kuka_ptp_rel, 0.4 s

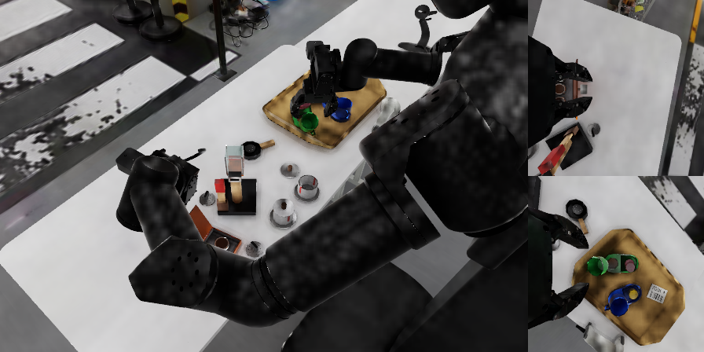R joints -21 -32 32 -95 -109 13 -87, 439 -251 103, 17 -19 -97, -73 -68 0, 80. L joints -44 46 -50 -79 112 49 58, 491 301 111, 25 5 -97, 20 -98 0, 38. Camera 5 535 918, 38 -48 -79, -78 -62 0

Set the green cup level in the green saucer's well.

R: PTP_REL {A1 3.27, A2 -3.54, A3 6.31, A4 -5.12, A5 15.66, A6 -0.38, A7 7.24}
R: GRIP(82.0)
L: GRIP(38.5)
